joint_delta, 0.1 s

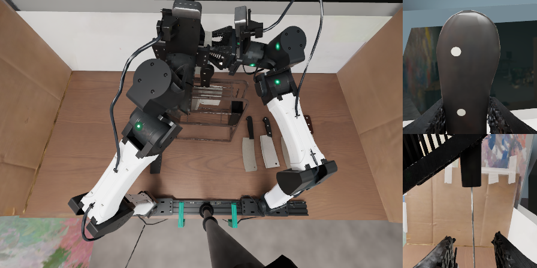R joints 19 101 113 15 -67 18, 356 32 572, 5 99 16, 99 -7 14, 29. L joints -44 85 114 -8 -35 17, 344 66 654, 95 -9 31, -6 -99 -8, 34. Camera -8 39 895, 38 -1 -93, 0 -100 1

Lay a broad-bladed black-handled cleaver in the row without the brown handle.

R481487470541480528501 L501499500504501500466
